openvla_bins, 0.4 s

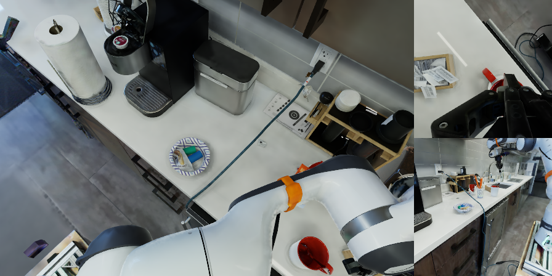R 348 307 602, 4 68 73, -99 15 -9, 0. Camera 944, 0 -45 -89

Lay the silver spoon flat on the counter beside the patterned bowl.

122 130 146 124 129 120 76
